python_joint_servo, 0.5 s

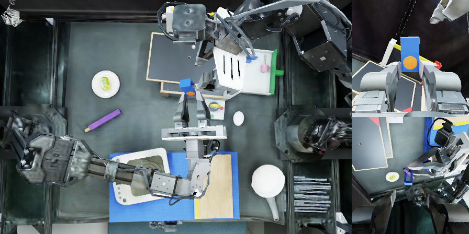R joints -29 6 -31 24 96 -14, 118 -55 382, -21 43 -88, -96 6 26, 51. L joints -13 40 -34 81 103 57, 93 -46 304, 99 1 -11, 6 -90 43, 25. Camera -4 5 848, 8 -2 -100, 0 -100 2
right.servo_j([-0.509, 0.099, -0.542, 0.419, 1.677, -0.253])
right.gripper.move(0.051)
left.servo_j([-0.227, 0.699, -0.597, 1.421, 1.799, 0.998])
left.gripper.move(0.025)

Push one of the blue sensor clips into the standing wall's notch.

right.servo_j([-0.506, 0.116, -0.541, 0.415, 1.673, -0.249])
right.gripper.move(0.052)
left.servo_j([-0.226, 0.700, -0.600, 1.421, 1.799, 1.000])
left.gripper.move(0.000)
